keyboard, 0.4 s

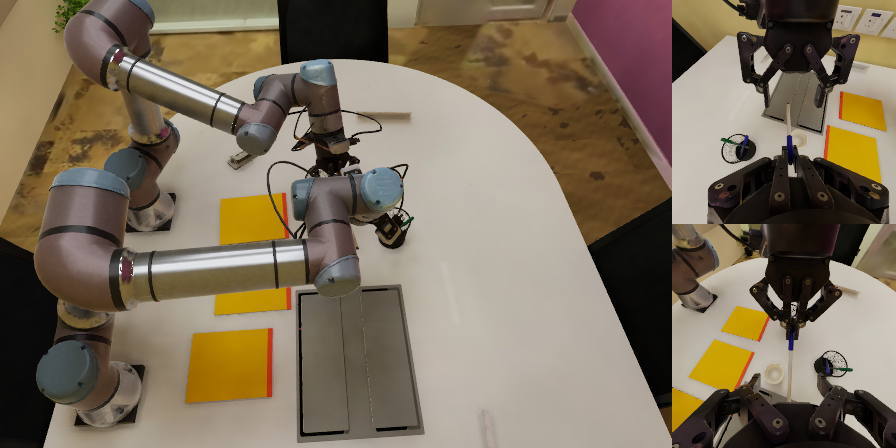R 33 866 596, -15 90 41, 93 -1 37, 88. L 6 871 680, 16 90 -40, -93 0 -37, 10. Camera 1142, 0 83 56, 100 0 0

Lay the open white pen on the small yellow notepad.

R> a1 f10 w4 L> x10
